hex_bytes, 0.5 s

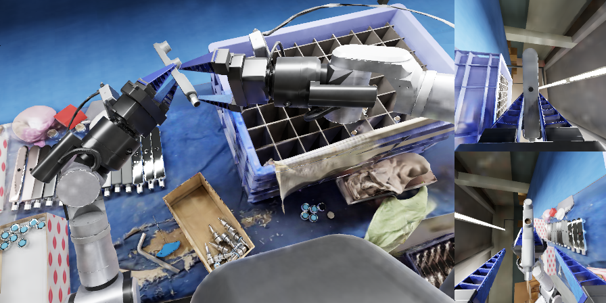R -66 410 346, -95 18 24, 21 97 9, 103. L -109 414 379, 56 -17 81, -21 -98 -6, 29. Camera 744, 0 90 43, 100 0 0

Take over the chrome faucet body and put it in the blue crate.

7AA7FD8797E57CD855000800800800800800800FFF
